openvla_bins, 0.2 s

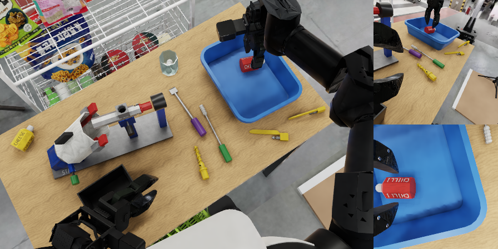R 206 -212 1159, -1 34 94, -24 -91 33, 54. L -83 156 908, 58 -31 75, -14 87 47, 38. Camera 1077, 0 -34 -94

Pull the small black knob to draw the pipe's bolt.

128 128 128 128 128 128 152 122 106 130 156 85 155 103
